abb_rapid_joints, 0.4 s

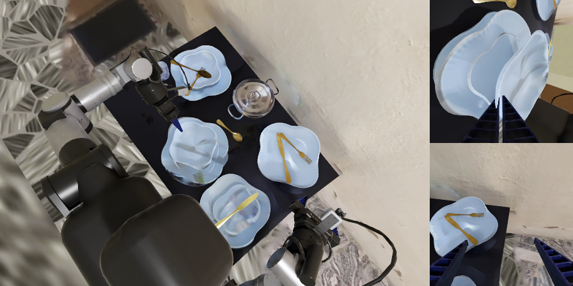R joints -10 -6 -7 -139 -15 88 -92, 433 -217 218, 80 14 -59, 14 -99 -4, 103. L joints 3 60 5 -90 105 85 96, 253 307 114, 7 -70 -71, 3 -71 70, 6. Camera 164 -13 1098, 15 19 -97, 78 -62 0
T_ROB_R: MoveAbsJ [-9.6,-6.4,-7.3,-139.0,-15.2,87.5,-92.3], vmax, fine, tool0;
T_ROB_R: g_MoveTo 103.4;
T_ROB_L: MoveAbsJ [2.8,59.5,5.4,-90.0,104.7,85.2,96.0], vmax, fine, tool0;
T_ROB_L: g_MoveTo 6.4;

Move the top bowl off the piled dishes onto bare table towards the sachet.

T_ROB_L: MoveAbsJ [13.1,59.9,13.5,-90.8,107.5,83.1,96.4], vmax, fine, tool0;
T_ROB_L: g_MoveTo 0.0;
